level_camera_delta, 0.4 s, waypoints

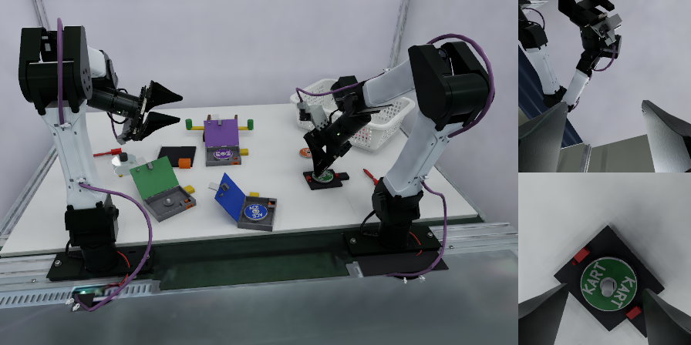R 173 557 857, -48 81 32, 57 1 82, 69. L -204 401 861, 88 43 20, -3 -37 93, 72. Camera 607, 0 56 83, 100 0 0

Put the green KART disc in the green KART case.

R501517501501498500501 L500500500500500500501
